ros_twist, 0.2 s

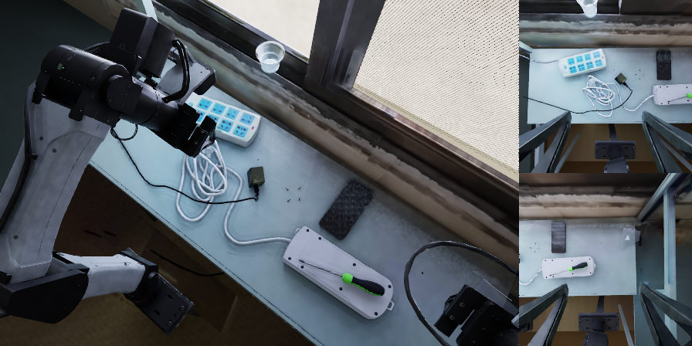R 278 -271 291, 43 2 -90, 0 -100 -2, 97. L 273 275 299, 45 0 -89, 0 -100 0, 98. Camera 82 -29 798, 35 26 -90, 61 -80 0

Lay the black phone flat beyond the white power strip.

finished: true
